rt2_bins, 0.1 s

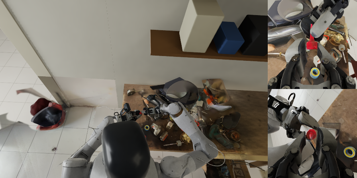R 424 -134 233, 15 85 -51, 51 -51 -70, 18. L 416 -113 215, 30 -95 4, -93 -29 25, 20. Camera -89 -23 1294, 56 -3 -83, -2 -100 3

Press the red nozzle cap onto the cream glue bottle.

0 128 128 128 128 127 128 255 128 128 128 128 128 128 255
